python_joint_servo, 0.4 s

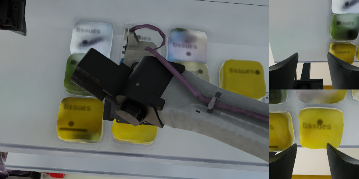R joints 60 104 84 -56 22 62, 216 0 119, 43 1 -90, -7 -100 -4, 55. L joints -14 93 98 -70 -5 -9, 336 236 243, 44 -2 -90, -6 -100 0, 55. Camera 18 9 705, 39 -3 -92, 2 -100 4
right.servo_j([1.055, 1.817, 1.468, -0.983, 0.377, 1.086])
right.gripper.move(0.055)
left.servo_j([-0.243, 1.617, 1.710, -1.216, -0.084, -0.163])
left.gripper.move(0.055)

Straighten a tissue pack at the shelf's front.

right.servo_j([1.036, 1.835, 1.395, -0.928, 0.400, 1.043])
left.servo_j([-0.242, 1.615, 1.707, -1.216, -0.084, -0.163])
